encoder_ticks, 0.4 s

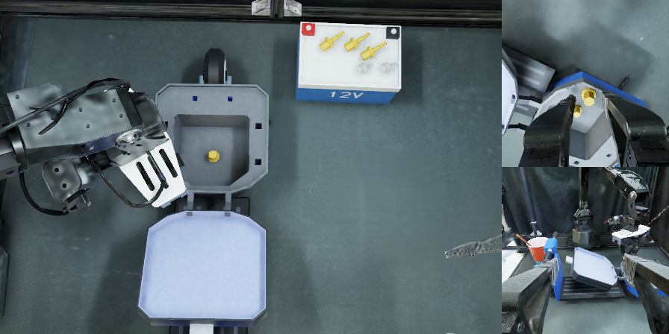R joints -1 -56 68 1 -15 -1, -1 -170 308, 1 100 4, 100 -1 1, 69. L joints 28 5 19 0 66 175, 167 146 104, 0 1 -100, 85 52 0, 27. Camera 9 18 883, 19 1 -98, 2 -100 -1
2035,1410,2823,2059,1874,2038,69,2362,2104,2260,2049,2802,4041,27

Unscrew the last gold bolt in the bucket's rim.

2035,1410,2823,2059,1874,2038,69,2362,2104,2258,2049,2802,4041,0
